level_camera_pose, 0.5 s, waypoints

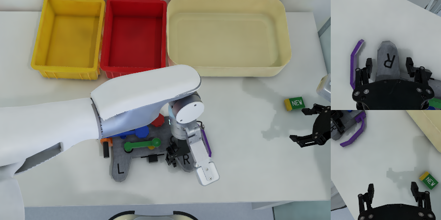R 350 710 247, -50 82 29, 50 0 86, 70. L 81 814 194, 12 97 -23, -90 1 -43, 62. Camera 857, 3 93 37, 100 -3 0
R587678312450582529550500586070 L520703298512597477410501457062

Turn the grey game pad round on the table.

R587678312450581529551500586070 L521707298511597477410500457058
